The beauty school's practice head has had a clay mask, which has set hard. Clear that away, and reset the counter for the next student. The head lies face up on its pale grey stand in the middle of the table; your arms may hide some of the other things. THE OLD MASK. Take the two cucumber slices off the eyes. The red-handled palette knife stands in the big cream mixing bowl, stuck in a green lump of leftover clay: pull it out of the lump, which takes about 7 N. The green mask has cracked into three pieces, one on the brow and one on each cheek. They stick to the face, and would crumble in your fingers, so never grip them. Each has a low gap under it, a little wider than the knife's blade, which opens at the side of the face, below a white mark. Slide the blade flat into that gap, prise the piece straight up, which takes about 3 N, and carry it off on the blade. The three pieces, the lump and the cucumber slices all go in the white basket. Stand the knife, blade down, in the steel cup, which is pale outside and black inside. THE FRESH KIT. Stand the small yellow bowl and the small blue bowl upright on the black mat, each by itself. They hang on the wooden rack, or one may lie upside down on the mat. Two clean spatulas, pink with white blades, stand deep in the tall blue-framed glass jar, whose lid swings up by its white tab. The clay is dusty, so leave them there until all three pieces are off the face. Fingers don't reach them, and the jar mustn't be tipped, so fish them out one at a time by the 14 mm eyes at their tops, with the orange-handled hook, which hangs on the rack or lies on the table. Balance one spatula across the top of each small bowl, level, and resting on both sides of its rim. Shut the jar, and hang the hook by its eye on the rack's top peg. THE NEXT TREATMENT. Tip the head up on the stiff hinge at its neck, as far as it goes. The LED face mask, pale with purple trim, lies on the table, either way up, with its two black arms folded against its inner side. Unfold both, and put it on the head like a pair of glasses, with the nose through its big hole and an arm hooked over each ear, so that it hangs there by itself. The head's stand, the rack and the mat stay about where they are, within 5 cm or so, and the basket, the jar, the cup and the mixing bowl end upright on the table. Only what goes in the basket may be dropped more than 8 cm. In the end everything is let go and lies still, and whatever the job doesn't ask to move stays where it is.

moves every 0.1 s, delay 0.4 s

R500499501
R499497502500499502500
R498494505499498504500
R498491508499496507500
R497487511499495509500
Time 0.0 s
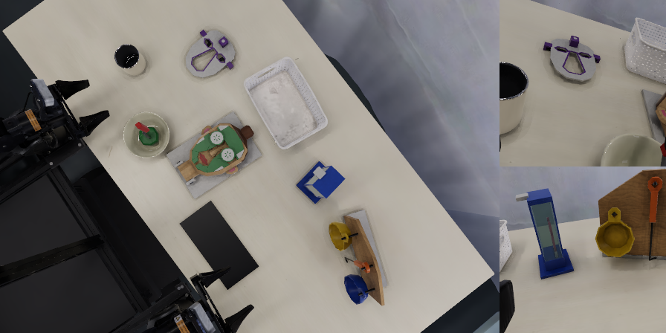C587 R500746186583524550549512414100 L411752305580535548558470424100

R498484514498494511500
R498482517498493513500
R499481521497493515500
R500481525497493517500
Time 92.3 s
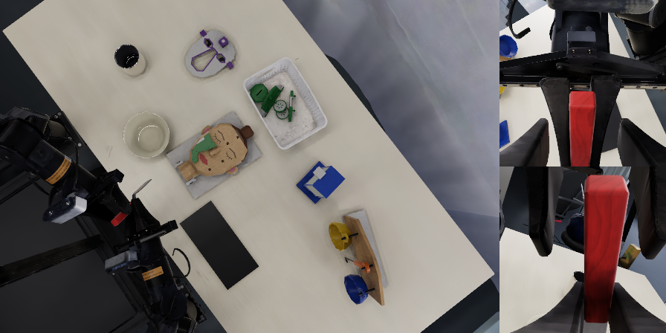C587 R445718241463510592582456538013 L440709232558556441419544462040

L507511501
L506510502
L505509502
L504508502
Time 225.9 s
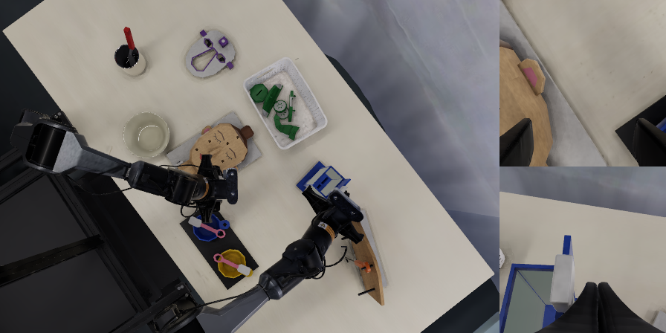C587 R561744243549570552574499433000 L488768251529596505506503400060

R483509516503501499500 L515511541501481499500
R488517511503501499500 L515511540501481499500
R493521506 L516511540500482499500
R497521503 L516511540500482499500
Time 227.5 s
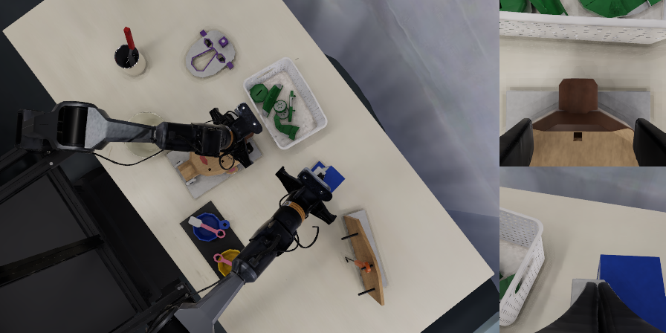C587 R547742250550568554574498433000 L501771283528594521555503416060

R457510497501488501500
R465517499501490499500
R473524502500493497500
R479530501498495495500
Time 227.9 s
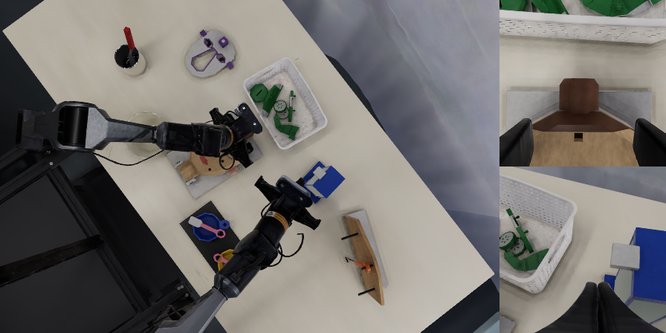C587 R533742249541570559583498444000 L501771283528594521555503416060

R481532498497496495500
R482535494495497495500
R482537491494498495500
R482537488493498494500
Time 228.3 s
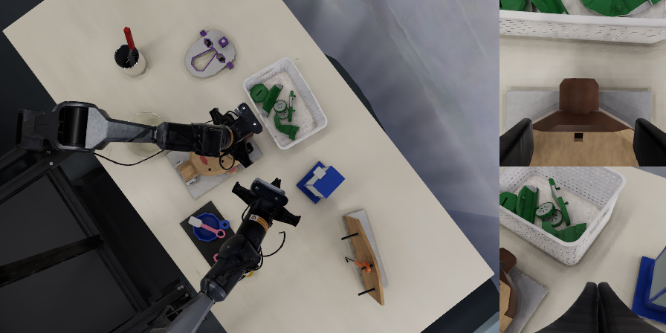C587 R523749249535570562589497454000 L501771283528594521555503416060

R483536486493497493500
R483535483492496493500
R482534481492495492500
R482533478491495491500
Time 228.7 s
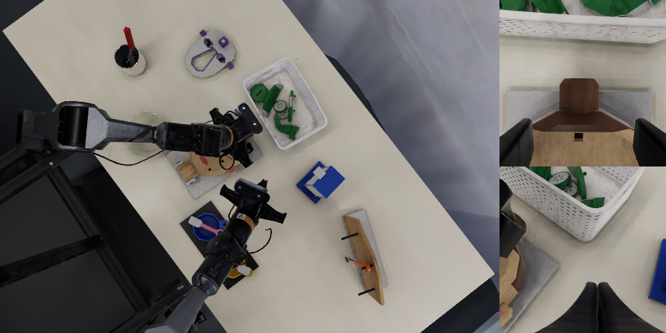C587 R514761248535572560591489460000 L501771283528594521555503416060

R483531476491494491500
R487529471490495490500
R489528468489497490500
R488520480494495491500
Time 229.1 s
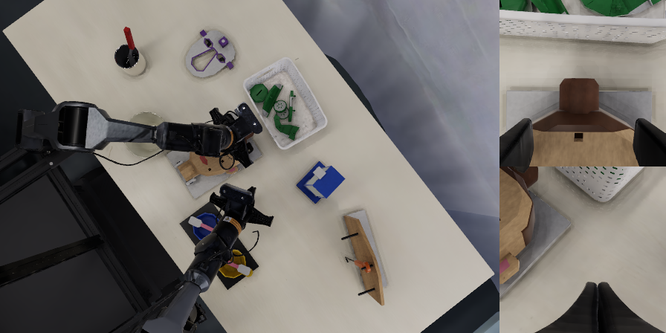C587 R508772243537575555592478468000 L501771283528594521555503416060

R488512492500494493500
R481504508508492499500
R474499519513489504500
R466499521514488510500
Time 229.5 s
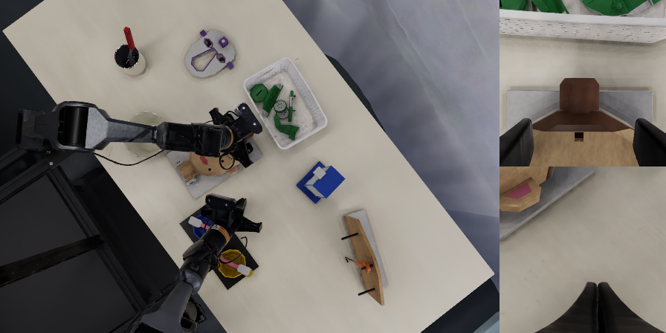C587 R502780235540577549591465479000 L500771283528594521555503416060

R461500520512488513500
R458502514510488515500
R460503509507489515500
R469503504505492512500
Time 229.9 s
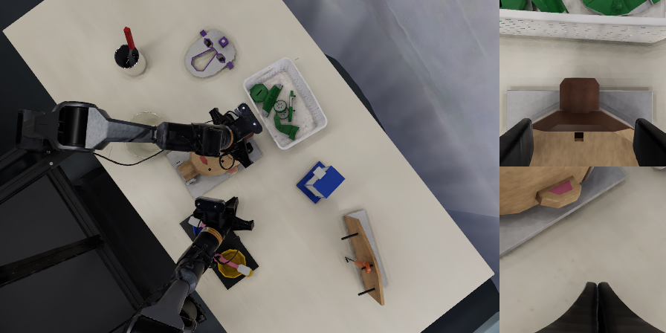C587 R495781240533572561594468486000 L500771283528594521555503416060

R473503501503494511500
R477503499502495510500
R479503498502496509500
R481503498501496508500
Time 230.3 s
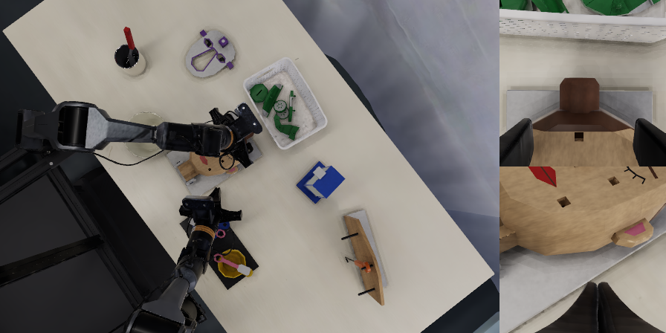C587 R483782246514570570599483497000 L500771283528594521555503416060

R484502497501497507500
R487502497501498506500
R488502497501498506500
R488502497500498505500
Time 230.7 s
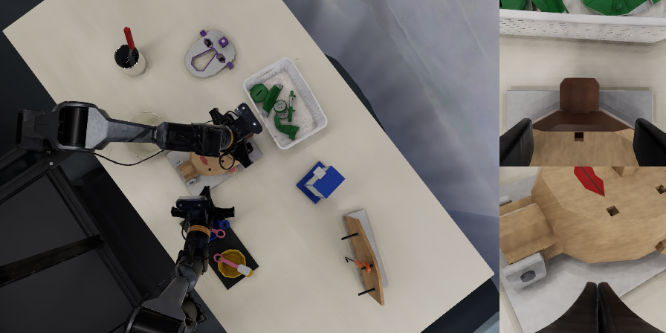C587 R478783246505569572600490502000 L500771283528594521555503416060

R488502496500498506500
R490502496500499505500
R493501496500500504500
R495501496
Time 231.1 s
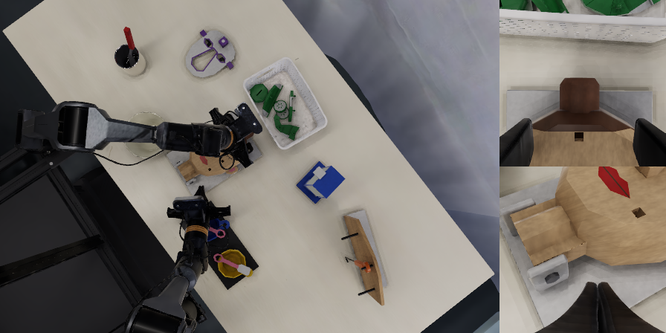C587 R474783247499569572600496506000 L500771283528594521555503416060

R496501497
R497501497
R498501496
R498501496
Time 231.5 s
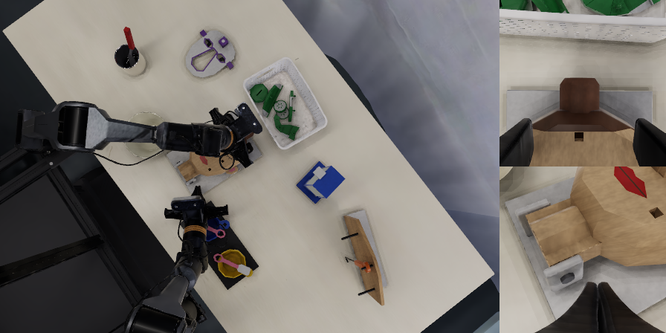C587 R472783247496569572600498507000 L500771283528594521555503416060

R499501497
hold
hold
hold
